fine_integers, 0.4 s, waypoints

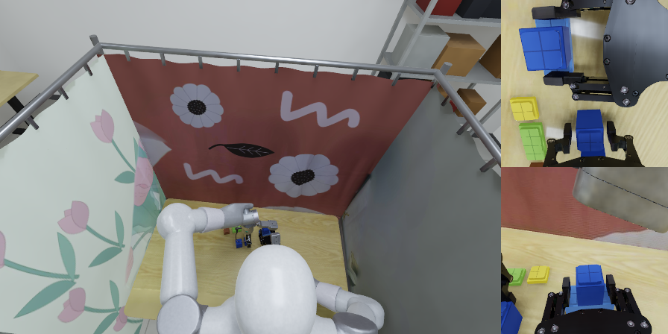R 484 -5 44, 93 31 -22, 32 -95 1, 45. L 431 88 33, 3 -1 -100, -95 -31 -2, 45. Camera -62 60 1230, 63 4 -77, 10 -99 3
48412,-505,4445,-22778,-3838,-18284,4525,43101,8753,3348,-25363,18408,-418,4533

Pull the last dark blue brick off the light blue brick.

48415,-511,4141,-22769,-3836,-18296,7046,43212,8687,5537,-25412,18379,-454,4636
